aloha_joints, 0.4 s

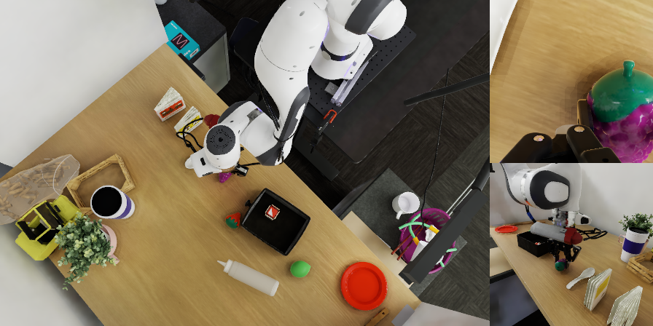R joints 6 21 -3 -135 2 155 -20, 509 21 237, -1 -1 -100, -35 94 -1, 44. Camera 649 244 1474, -15 -15 -98, -71 70 0
[0.112, 0.362, -0.059, -2.348, 0.039, 2.703, -0.357, 0.51]

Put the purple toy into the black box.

[0.103, 0.357, -0.052, -2.352, 0.047, 2.710, -0.367, 0.04]
